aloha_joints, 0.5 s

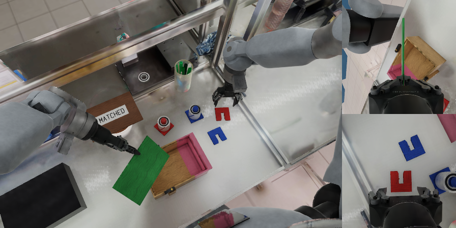R joints 43 54 -123 86 1 33 -38, 440 -309 56, -14 5 -99, 38 92 -1, 74. L joints 124 60 -50 -91 73 -36 -60, 356 99 218, -46 -52 -72, 59 42 -69, 4. Camera 129 85 988, 37 -17 -91, -42 -91 0
[2.167, 1.056, -0.873, -1.592, 1.278, -0.636, -1.054, 0.04, 0.756, 0.950, -2.155, 1.499, 0.020, 0.572, -0.665, 0.72]

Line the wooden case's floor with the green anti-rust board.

[2.371, 1.516, -1.031, -1.305, 1.458, -0.523, -1.314, 0.00, 0.756, 0.950, -2.155, 1.499, 0.020, 0.572, -0.665, 0.73]
